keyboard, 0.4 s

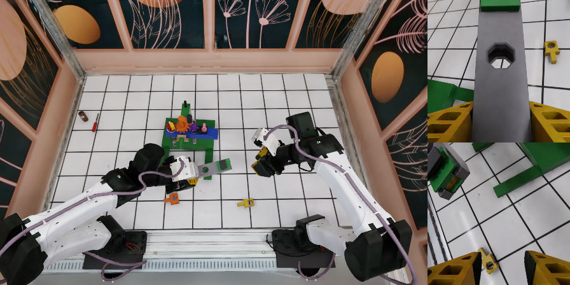R 139 778 372, -66 74 15, 44 22 87, 36. L -58 807 346, 78 55 31, 22 22 -95, 34. Camera 967, 1 87 49, 100 -1 0

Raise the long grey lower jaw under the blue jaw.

R> a7 r20 s4 i10 q12 j4 L> f1 x34
